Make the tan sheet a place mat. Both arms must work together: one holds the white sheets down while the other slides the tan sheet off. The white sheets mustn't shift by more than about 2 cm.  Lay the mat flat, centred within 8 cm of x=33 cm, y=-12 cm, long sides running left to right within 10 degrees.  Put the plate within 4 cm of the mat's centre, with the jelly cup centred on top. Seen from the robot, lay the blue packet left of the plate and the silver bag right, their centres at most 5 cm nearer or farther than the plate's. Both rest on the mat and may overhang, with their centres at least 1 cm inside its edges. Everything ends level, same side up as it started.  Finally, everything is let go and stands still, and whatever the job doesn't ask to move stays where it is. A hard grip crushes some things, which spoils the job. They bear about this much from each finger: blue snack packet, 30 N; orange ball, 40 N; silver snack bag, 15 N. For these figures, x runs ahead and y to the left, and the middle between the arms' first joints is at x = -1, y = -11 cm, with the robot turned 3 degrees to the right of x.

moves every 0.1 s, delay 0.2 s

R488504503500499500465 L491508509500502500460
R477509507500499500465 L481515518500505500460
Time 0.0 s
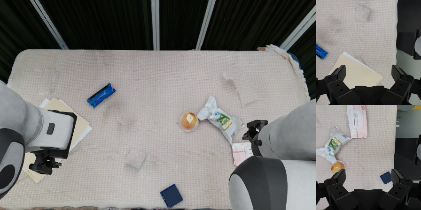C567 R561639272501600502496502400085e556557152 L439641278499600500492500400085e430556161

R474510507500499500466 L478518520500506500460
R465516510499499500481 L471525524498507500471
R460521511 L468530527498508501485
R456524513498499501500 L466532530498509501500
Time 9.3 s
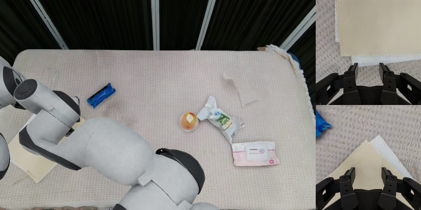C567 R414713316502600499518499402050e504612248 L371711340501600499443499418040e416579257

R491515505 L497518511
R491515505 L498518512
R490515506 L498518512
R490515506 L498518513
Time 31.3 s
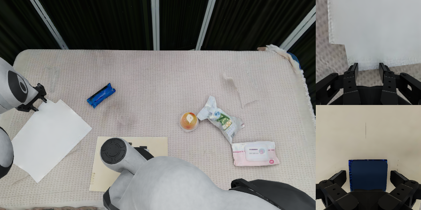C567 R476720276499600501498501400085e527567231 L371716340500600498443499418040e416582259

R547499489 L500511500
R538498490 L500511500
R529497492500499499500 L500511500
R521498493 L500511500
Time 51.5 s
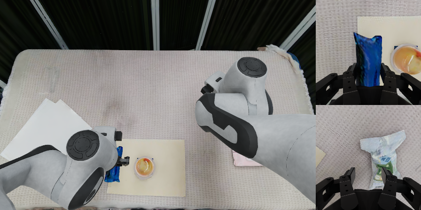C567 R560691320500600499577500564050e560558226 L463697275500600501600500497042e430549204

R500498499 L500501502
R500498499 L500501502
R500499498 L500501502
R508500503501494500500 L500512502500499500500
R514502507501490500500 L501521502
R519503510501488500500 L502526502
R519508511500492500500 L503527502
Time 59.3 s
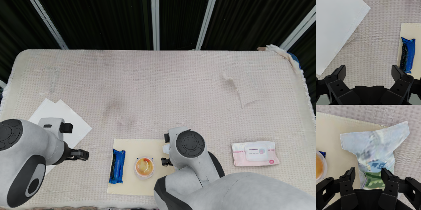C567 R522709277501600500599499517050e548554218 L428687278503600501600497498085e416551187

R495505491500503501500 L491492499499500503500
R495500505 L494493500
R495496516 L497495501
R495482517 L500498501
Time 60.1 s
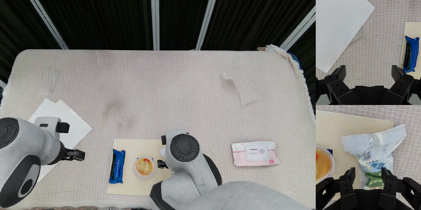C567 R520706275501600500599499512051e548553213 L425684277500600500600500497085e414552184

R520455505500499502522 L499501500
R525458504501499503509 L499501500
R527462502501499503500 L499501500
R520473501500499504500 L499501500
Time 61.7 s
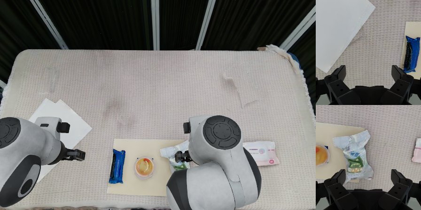C567 R535678277503600500599497510085e558549183 L425685277500600500600500498085e413552184

R502495503500498503500
R501496503500498503500
R501496503500498503500
R500496503500498503500
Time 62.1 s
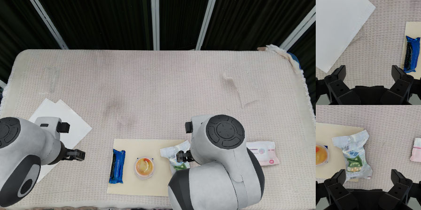C567 R536677277503600500600497509085e559549181 L425685277500600499600500498085e413552184

R500496503500498503500
R499497503500499503500
R499498502
R498499502
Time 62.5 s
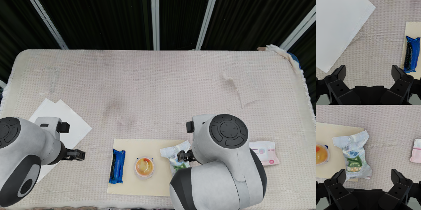C567 R537677277501600500599499511085e559549181 L425685277500600499600500498085e413552184

R498500501
hold
hold
hold
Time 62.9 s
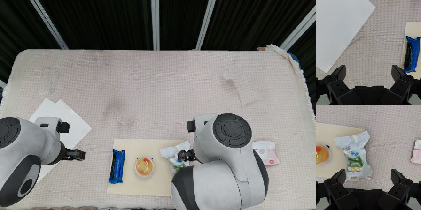C567 R537676277500600500599500511085e559549181 L425685277500600499600500498085e413552184

hold
hold
hold
hold
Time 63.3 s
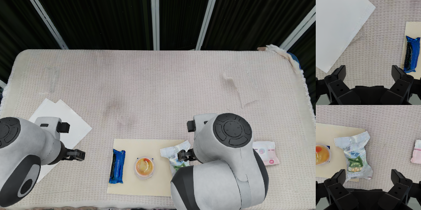C567 R537676277500600500599500511085e559549181 L425685277500600499600500498085e413552184

hold
hold
hold
hold
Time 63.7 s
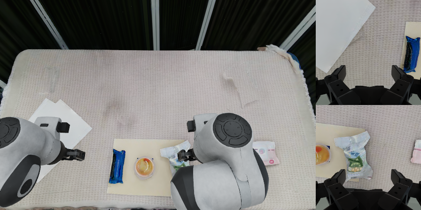C567 R537676277500600500599500511085e559549181 L425685277500600500600500498085e412552184

hold
hold
hold
hold
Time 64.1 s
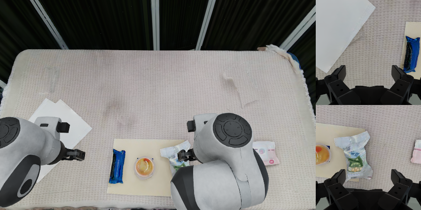C567 R537676277500600500599500511085e559549181 L425685277500600500600500498085e412552184

done
